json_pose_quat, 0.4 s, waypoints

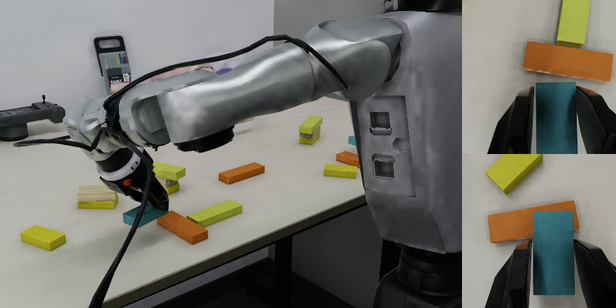R 250 -236 51, 5 61 -79, 99 -14 -4, 29. L 237 256 55, 9 -57 -81, -98 -18 1, 29. Camera -393 630 386, 73 -60 -34, -63 -77 0
{"right": {"position": [0.250, -0.236, 0.051], "rotation": [0.227, -0.720, -0.614, -0.231], "gripper": 0.029}, "left": {"position": [0.237, 0.256, 0.055], "rotation": [0.200, 0.734, -0.608, 0.230], "gripper": 0.029}}

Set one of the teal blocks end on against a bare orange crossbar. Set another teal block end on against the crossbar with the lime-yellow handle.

{"right": {"position": [0.236, -0.250, 0.041], "rotation": [0.222, -0.667, -0.680, -0.207], "gripper": 0.000}, "left": {"position": [0.227, 0.246, 0.043], "rotation": [0.213, 0.683, -0.666, 0.211], "gripper": 0.000}}
